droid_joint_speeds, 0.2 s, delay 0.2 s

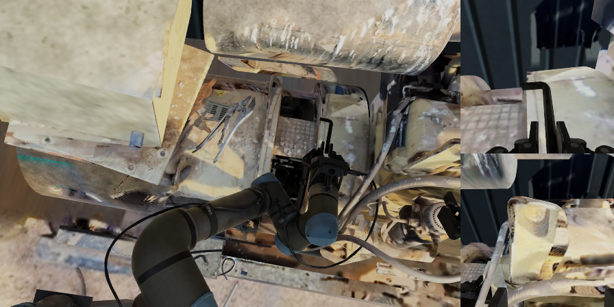R joints -57 -35 -133 -50 64 19, 379 -483 1336, 85 0 -53, 0 -100 1, 88. L joints -143 -150 -67 2 131 -25, 580 -269 1010, 90 -11 -42, -12 -99 0, 20. Camera 146 -41 2064, 34 4 -94, 13 -99 0

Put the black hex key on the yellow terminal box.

[0.00, 0.00, 0.00, 0.00, 0.00, 0.00, 0.00, 0.00, -0.02, 0.02, 0.00, 0.00, 0.00, 0.77]
